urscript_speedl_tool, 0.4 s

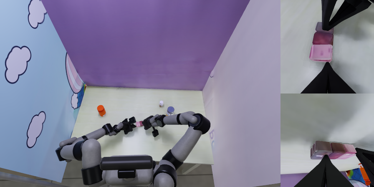R 21 1179 509, -41 85 34, -79 -14 -60, 0. L -54 1196 486, 72 65 24, 31 1 -95, 0. Camera 1212, -1 83 55, 100 1 0

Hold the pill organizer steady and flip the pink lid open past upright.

speedl(in_tool([0.000, 0.000, 0.000, 0.00, 0.00, 0.00]), a=5) # right
rq_move(255) # right
speedl(in_tool([0.029, -0.006, -0.025, 0.00, -0.01, 0.00]), a=5) # left
rq_move(255) # left
